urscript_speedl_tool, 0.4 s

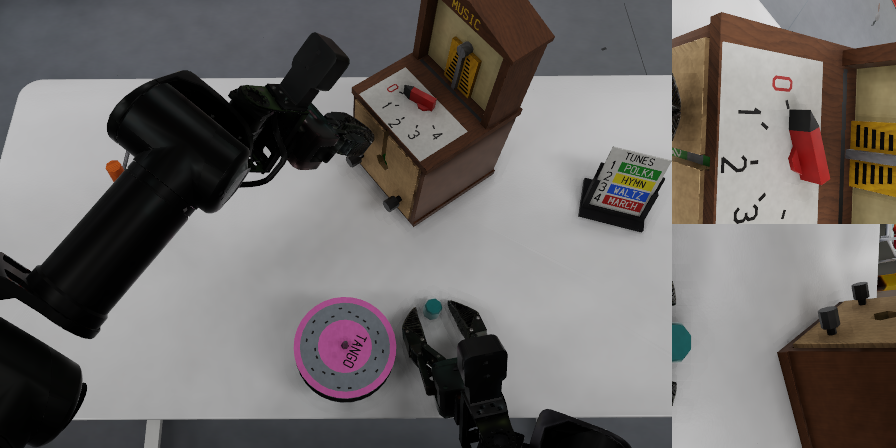R 135 844 274, -16 47 87, 98 0 19, 47. L 37 726 494, 60 67 43, 58 0 -82, 0. Camera 858, -1 90 44, 100 1 0

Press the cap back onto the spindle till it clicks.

speedl(in_tool([0.000, 0.000, -0.001, 0.01, -0.02, -0.01]), a=5) # right
rq_move(255) # right
speedl(in_tool([0.000, 0.000, 0.000, 0.00, 0.00, 0.00]), a=5) # left
rq_move(255) # left
